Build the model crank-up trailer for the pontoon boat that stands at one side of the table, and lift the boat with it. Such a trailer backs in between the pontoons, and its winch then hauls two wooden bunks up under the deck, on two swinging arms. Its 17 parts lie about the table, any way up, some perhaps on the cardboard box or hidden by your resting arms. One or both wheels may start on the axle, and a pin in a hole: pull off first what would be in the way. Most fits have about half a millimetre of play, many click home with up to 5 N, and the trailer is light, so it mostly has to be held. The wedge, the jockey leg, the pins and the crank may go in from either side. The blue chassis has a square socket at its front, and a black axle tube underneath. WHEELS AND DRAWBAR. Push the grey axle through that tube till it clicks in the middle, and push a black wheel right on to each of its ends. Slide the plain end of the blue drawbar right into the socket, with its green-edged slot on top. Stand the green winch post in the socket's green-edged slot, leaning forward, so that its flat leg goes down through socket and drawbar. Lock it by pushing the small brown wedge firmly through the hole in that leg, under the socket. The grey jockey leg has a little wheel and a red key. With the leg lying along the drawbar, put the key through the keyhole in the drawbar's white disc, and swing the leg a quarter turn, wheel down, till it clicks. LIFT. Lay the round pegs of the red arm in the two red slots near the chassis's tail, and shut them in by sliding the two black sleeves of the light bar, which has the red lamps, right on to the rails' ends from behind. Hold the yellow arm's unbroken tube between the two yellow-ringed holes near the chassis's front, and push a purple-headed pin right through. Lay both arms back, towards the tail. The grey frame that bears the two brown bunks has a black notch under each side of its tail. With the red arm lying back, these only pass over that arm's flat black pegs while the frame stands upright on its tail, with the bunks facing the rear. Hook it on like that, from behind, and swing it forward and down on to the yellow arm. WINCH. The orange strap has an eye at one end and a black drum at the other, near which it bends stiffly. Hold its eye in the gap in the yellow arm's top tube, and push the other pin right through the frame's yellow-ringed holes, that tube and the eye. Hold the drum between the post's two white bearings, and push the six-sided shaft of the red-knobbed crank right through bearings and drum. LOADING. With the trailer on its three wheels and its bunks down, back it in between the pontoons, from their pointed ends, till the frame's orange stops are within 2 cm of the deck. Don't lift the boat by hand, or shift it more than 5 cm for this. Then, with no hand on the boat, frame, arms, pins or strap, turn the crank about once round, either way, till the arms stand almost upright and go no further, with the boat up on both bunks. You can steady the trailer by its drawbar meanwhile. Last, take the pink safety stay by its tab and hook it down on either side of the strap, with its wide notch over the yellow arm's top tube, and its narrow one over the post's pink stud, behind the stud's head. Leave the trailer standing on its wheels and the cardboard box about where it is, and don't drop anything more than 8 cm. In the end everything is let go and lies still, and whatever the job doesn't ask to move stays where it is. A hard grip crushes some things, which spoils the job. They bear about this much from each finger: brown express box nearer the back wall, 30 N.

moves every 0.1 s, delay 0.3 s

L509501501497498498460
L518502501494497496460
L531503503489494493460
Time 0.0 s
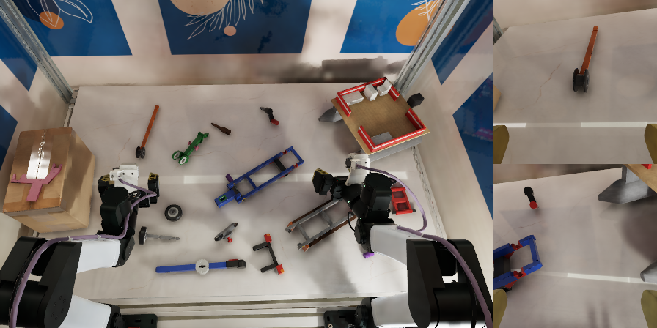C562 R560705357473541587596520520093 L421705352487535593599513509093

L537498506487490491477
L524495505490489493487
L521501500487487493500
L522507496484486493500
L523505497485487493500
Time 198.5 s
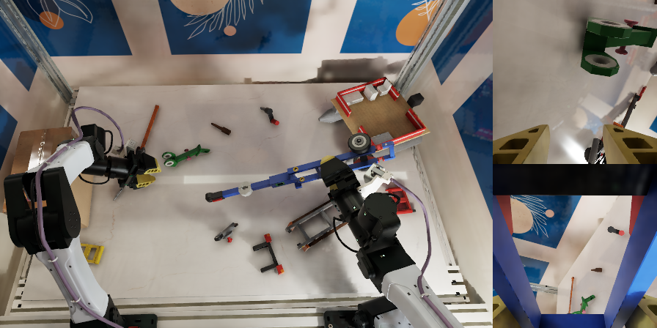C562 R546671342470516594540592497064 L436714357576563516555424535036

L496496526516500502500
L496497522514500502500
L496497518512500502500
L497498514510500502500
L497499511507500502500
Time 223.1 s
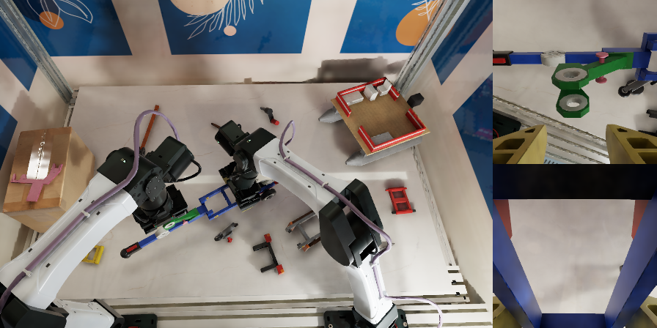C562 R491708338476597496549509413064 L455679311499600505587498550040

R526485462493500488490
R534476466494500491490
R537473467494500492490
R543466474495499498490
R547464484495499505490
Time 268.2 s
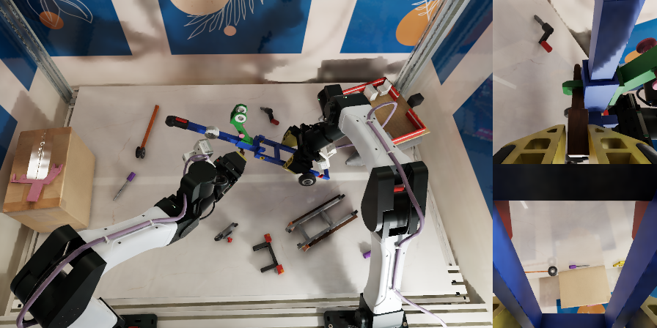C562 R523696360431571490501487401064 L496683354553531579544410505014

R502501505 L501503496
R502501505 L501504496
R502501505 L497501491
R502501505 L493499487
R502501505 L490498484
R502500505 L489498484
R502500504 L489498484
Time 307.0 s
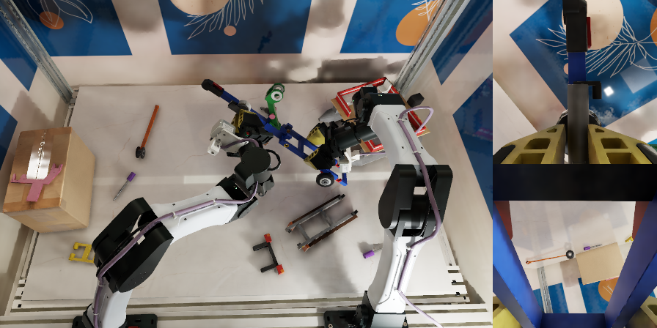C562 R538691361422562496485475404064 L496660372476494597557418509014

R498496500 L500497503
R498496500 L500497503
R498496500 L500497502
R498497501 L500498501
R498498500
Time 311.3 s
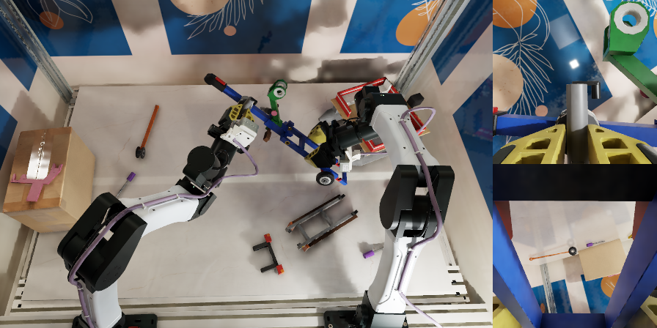C562 R538690362421561498484475405064 L499657373543479588583548471014

R496500497501497500490 L494499496498499503490
R496500497501497500490 L494499497498499502490
R496500498 L495499497
R497500498 L495499499
R497500500 L496499500
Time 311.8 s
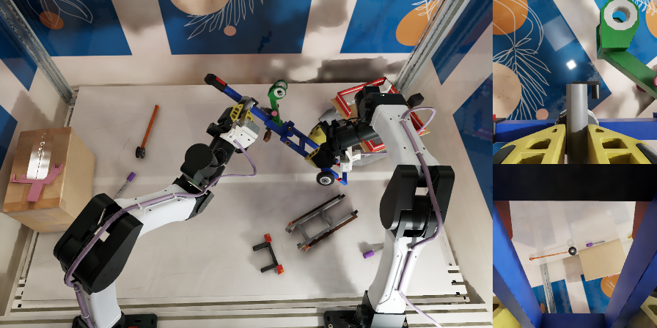C562 R538690362421561497484475404064 L499657373546481587579554470014

R498500501 L497499501
L497499502
L497500502
L498500501
L498501501
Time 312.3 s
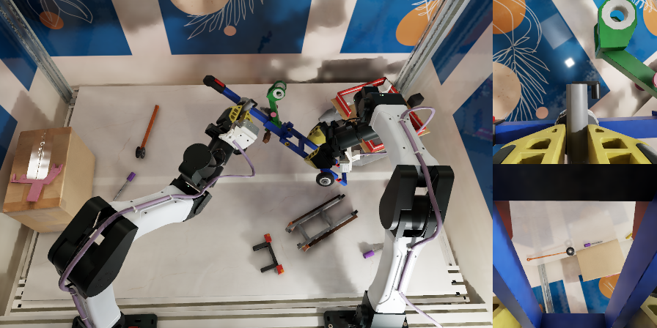C562 R538690362421561496485475404064 L498657372546483587578555469014

L498501501
R499502500 L499502501
R499502500 L499502501
R500502500 L499502501
R500502500 L499502501
R500501500 L500500500
R501500500500500500490 L501498499500500500490
L501499499
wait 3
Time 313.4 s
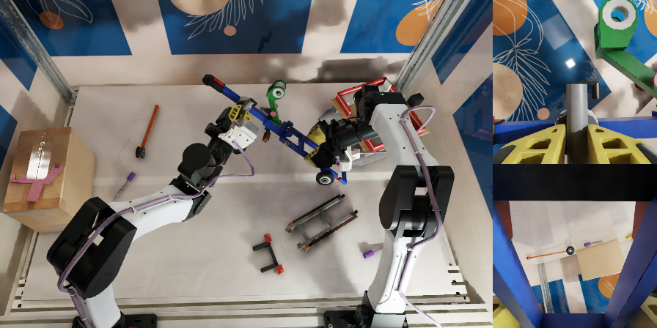C562 R538689362421561497485476404064 L498656372546482587578555470014

L502500499500500500514
L502500499500500500512
L501500499500500500509
R502502500
R502502500
R502502500
R502502500 L496501494
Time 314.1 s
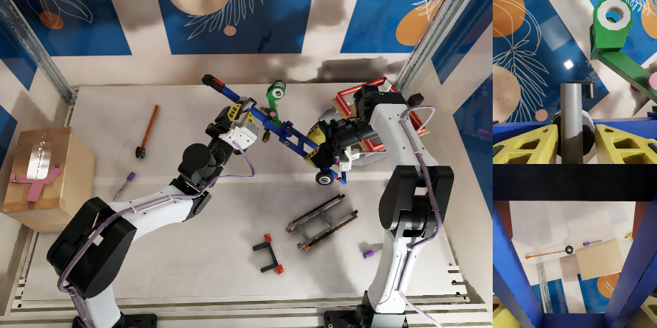C562 R537689362420560496486476404064 L499656371547482586577555469024

R502502501 L494502489
R502502501 L493503486
R504501502 L495502489
R505501503498504500490 L497502491
R505501504498504500490 L497500491
R505501504497505500490 L497498489502499498500
R504501503497505500490 L497496488502499498500
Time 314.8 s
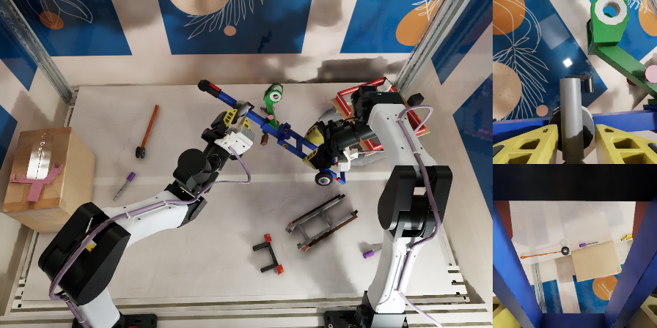C562 R536689361421561495489478403064 L496658368548484586577555468024

R504501503497505500490 L498493487503499497500
R504501503496505500490 L499488487504500496500
R504501503496505500490 L502485488505501496500
R504501503496505500490 L505481489506502496500
R503501503497505500490 L506480489507503496500
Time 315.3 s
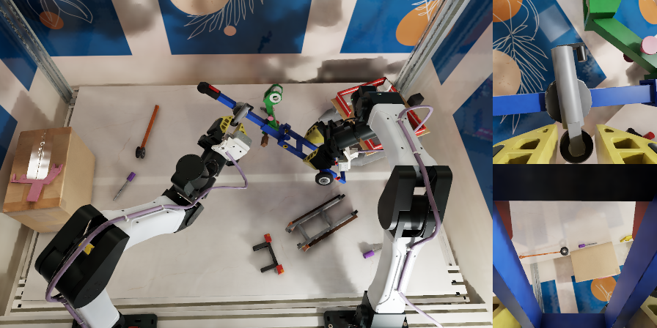C562 R536689361421561495490479403064 L493662367545488589577556468024

R502501503497504500490 L507479489507503495500
R502500503498503500490 L507479489507503495500
R502499503 L507478489507503495500
R501499503 L505478491507503495500
R501500502 L505478492507503495500
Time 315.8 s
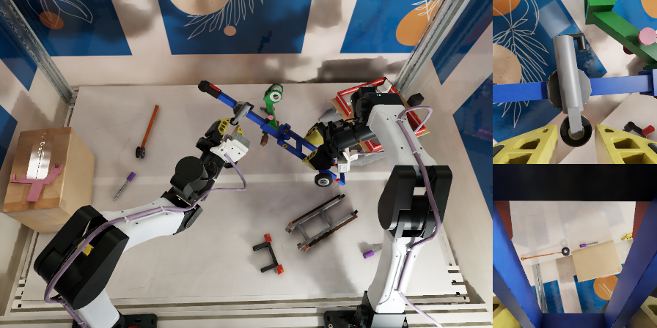C562 R536690361421561495488476404064 L492664366544490589577556469024

L505480493506503496500
L505486494504502497500
L504492497502502498500
L502497499
hold
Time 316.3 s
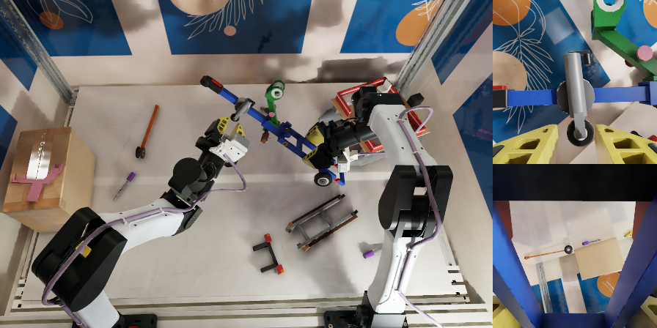C562 R536689361420560496486474404064 L493659365544484588578555470024

hold
hold
hold
hold
hold
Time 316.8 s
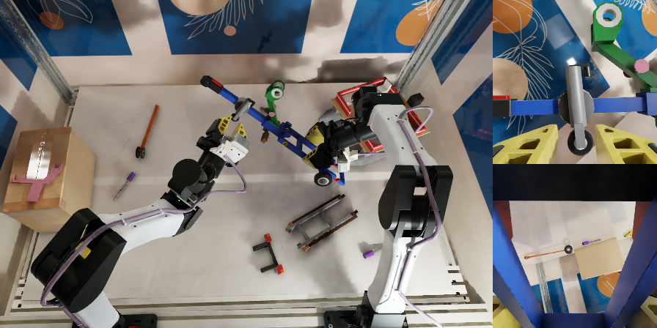C562 R536689361420560496486475404064 L494658364546482587578555470024

R501502499
R501502499
R501502499
R501501499
hold
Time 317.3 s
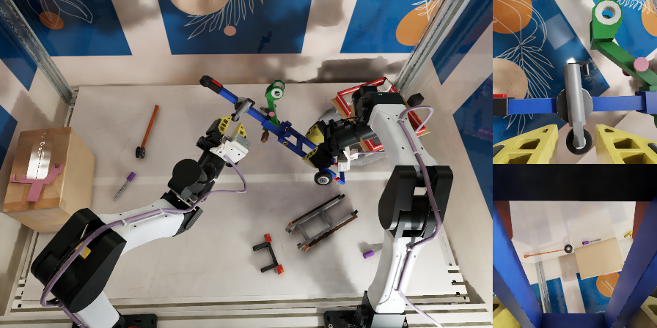C562 R536689362420560496487476404064 L494658364546482587578555470024

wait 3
L495501493
L489500486499499500500
L478498478494497499500
L469497473489494498500
L475501481490495499500
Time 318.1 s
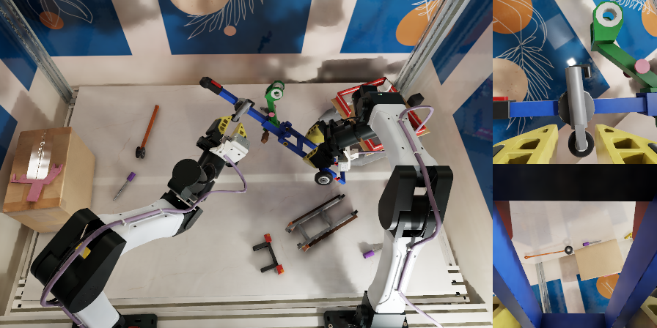C562 R537689362420561496487476404064 L493658363546482587578554470024

R494503498501498498490 L473507482486493500500
R487504497503495496490 L471519483482492502500
R484505497503494495490 L469525481479491503500
R477507496505492493490 L465520479479490502500
R471509496507490492490 L464520478478490502500
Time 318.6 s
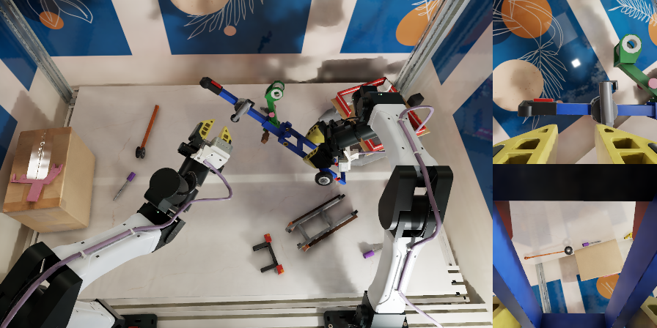C562 R537689361421561496486476404064 L484649354543483589582549470024

R472509497508490491490 L466526480478490503500
R468512499510489489490 L464530479477490503500
R465514500511488487490 L463532480476489504500
R473512503510491489490 L470532486479491505500
R469513503511490488490 L474527488482492505500
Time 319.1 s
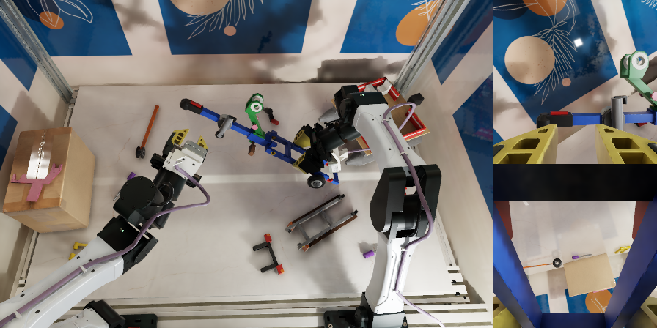C562 R529692358427568489495479402064 L472643344536495593586540469024

R468518504511489486490 L477521490484492504500
R462522504512487484490 L481515494488493503500
R456526502512485483490 L484509498492493502500
R456533501510485482490 L488508502495494502500
R459537501509486480490 L491508504496494503500
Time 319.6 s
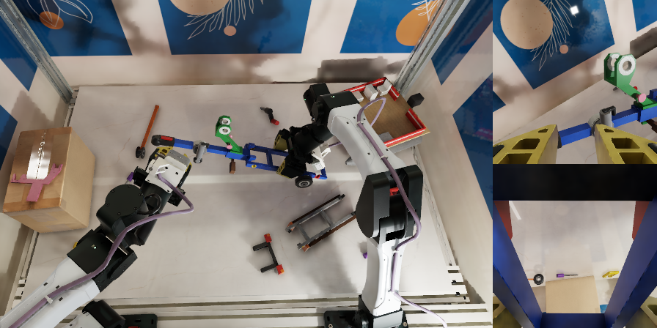C562 R517694355440579486509490401064 L464648336531514594587535466024

R464536502509488480490 L491505504498495502500
R471533500508489481490 L492503504498495502500
R482529500506493484490 L494502504499496501500
R490531501504495487490 L496502503499497501500
R495532502503497489490 L498502502
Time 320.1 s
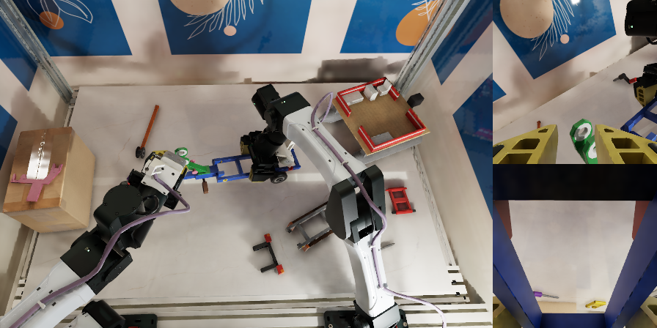C562 R498699353458590487529500404064 L462650335529519594588534466024

R496534504503498490490 L500503502
R495531504503498492490 L501502501
R494529504503498494490
R494529505503498495490
R495531506503499496490
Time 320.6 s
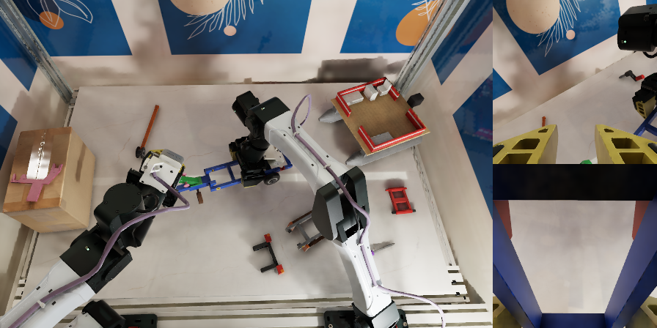C562 R494704352468594488535500406064 L460650336525520595589534469024

R496534506503499496490
R496536505502499496490
R496533505502499496490
R495528506503499496490
R496527505503499496490
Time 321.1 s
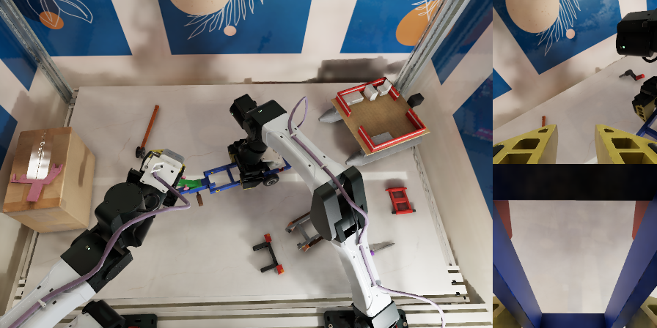C562 R494706352469594488536500407064 L460650336525520595589535469024

R497527504502499496490
R497527503502499496490
R496526503502499496490
R496523503502499496490
R497516503
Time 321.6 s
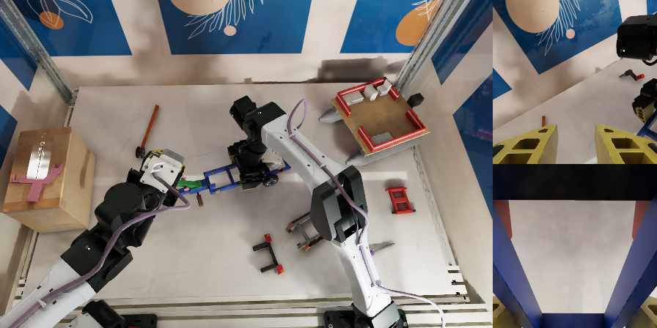C562 R493708352469594489536501407064 L460650336525520595589535469024

R499506503
R500499503
R501497502
R501497500
R501497500
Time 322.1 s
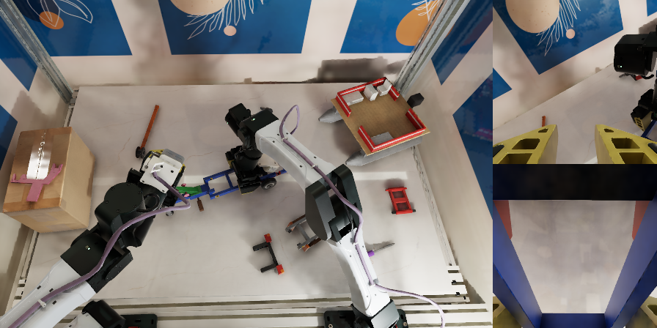C562 R492715353473596490537501407064 L460650336525520595589535469024

R501497500
R501497500
R501497500
R501497500
R501497500
R501497500
R501500500
R501503500
R501505500
R500508500499500500490
R500508501
R499508502
R499508502
R499507501
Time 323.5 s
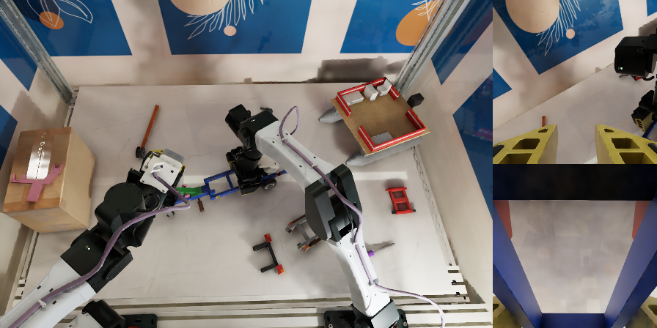C562 R493716352473596489537500407064 L460650336525520595589535469024

R499506501
R500506501
R500506501499500500514
R500506501499500500514
R499506500499500500513
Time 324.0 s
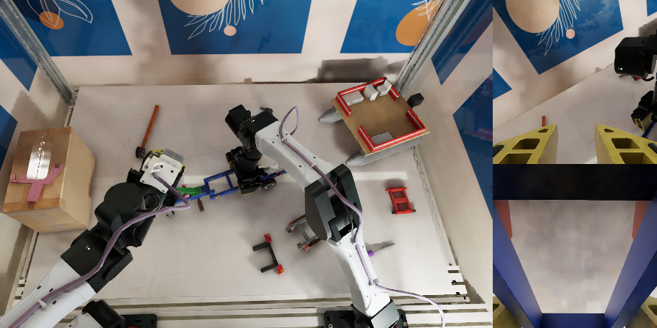C562 R492716353473596490537501407064 L460650336525520595589535469024

R500506500
R501506500
R501506499
R501506499
R501505499
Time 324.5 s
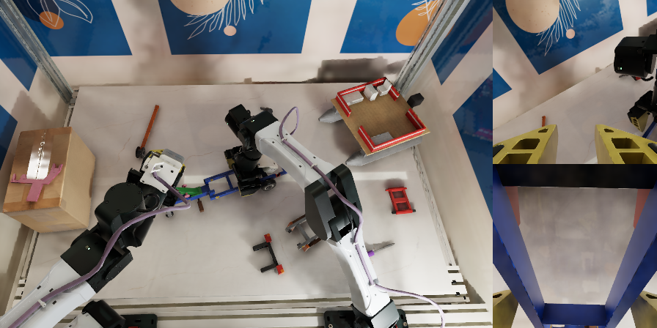C562 R492716353472595490537502407077 L460650336525520595589535469024

R501504499
hold
hold
hold
hold
R504489501
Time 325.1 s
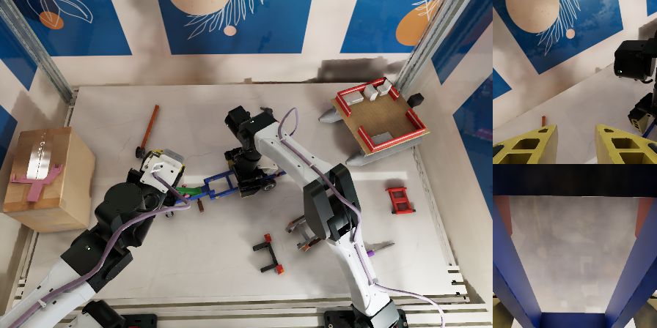C562 R492718353473596489537500407077 L460650336525520595589535469024

R508479503
R511469503
R514465501
R525467496500496498500
R533470492501493497500
R543475488503489497484
R549470487506486497484
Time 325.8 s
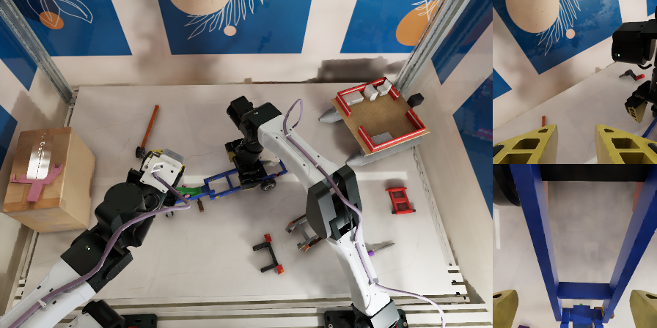C562 R493709356471595492537504407077 L460650336525520595589535469024

R549467489510485498491
R548469493512483499500
R548476493512482498500
R547481497513482497500
R548485498514481496500
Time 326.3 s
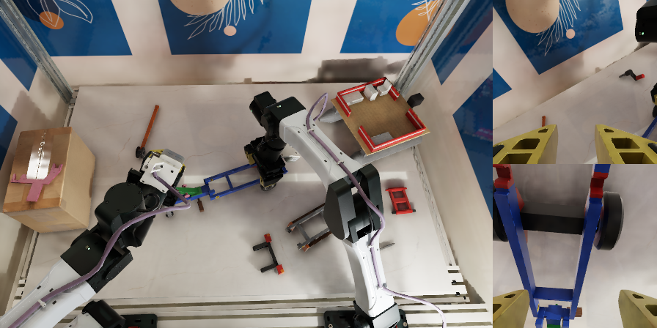C562 R508704352474596489546502411061 L460650336525520595589535469024

R548485498514480496500
R548485498515480496500
R549485499514480496500
R550487498514480495500
R549488499513480495500
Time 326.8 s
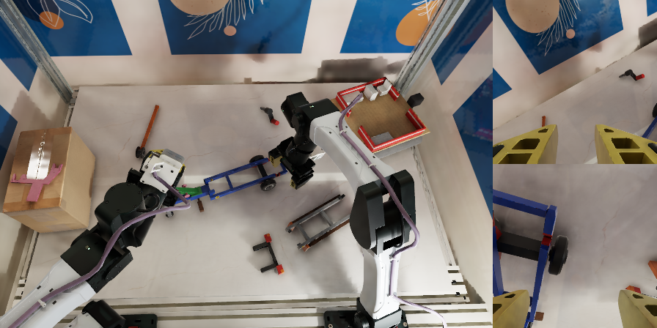C562 R526702349477597491562508422061 L460650336525520595589535469024

R550490497512480494500
R549491497512479494500
R549492496511479493500
R549493496511479493500
R550493496511479493500
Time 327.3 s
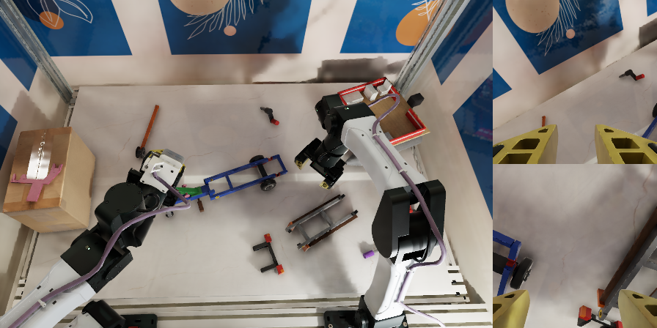C562 R544701348480598495576512436061 L460650336525520595589535469024

R550494495510479492500
R549495495509478492500
R549496495509478492500
R548497495508478492500
R549498494507478492500
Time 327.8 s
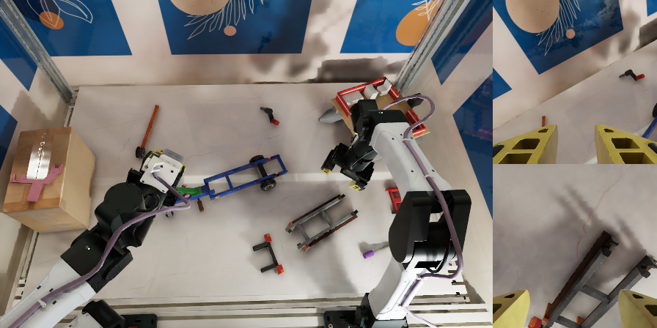C562 R563702346484599498587513453061 L460650336525520595589535469024

R549499495507478492500
R548500494506478491500
R548502493505478491500
R547504494504478491500
R547507494504479492500
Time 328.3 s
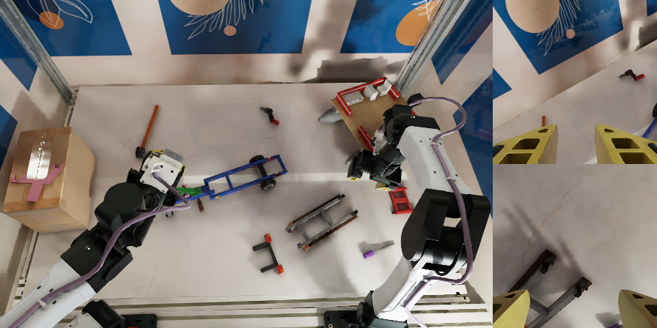C562 R581704345488599499595511472061 L460650336525520595589535469024

R533506495502484493500
R529509495501485494500
R527512495500486494500
R526514495499486494500
R526513494499488494500
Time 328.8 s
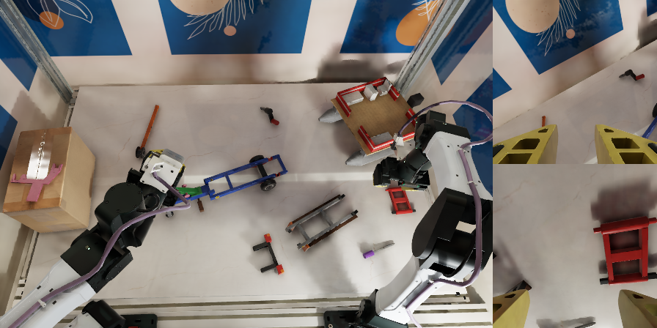C562 R597706343493600502599507490061 L460650336525520595589535469024

R521510495499490495500
R517510496499492496500
R514510496499493496500
R513509496499494496500
R513508496500495496500
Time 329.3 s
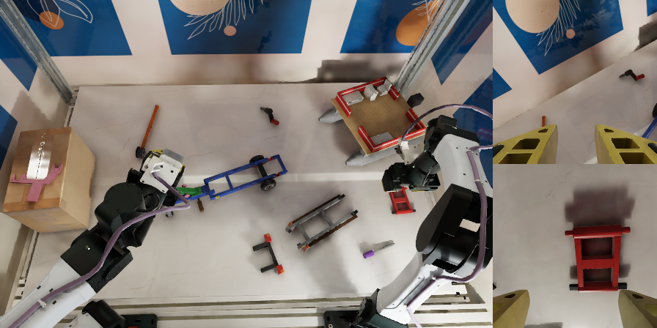C562 R605709342496600501600504503061 L460650336525520595589535469024

R512509496499495496500
R512510495499495496500
R510509496499496496500
R508507496499497496500
R507505496499498497500
